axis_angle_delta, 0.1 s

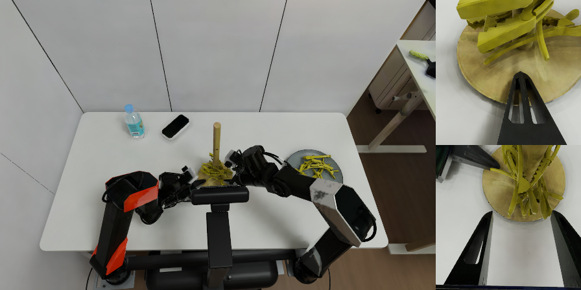R 261 -64 115, 41 56 -72, 81 -58 1, 48. L 285 37 15, 54 -76 -37, -82 -57 -2, 0. Camera -151 5 953, 54 -2 -84, -1 -100 2

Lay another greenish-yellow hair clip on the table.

right position: 1.1 -5.9 0.2; rotation: 0.16 0.02 -0.99 18.7; gripper: 4.9
left position: -0.6 0.6 -2.0; rotation: 0.66 0.75 0.00 4.4
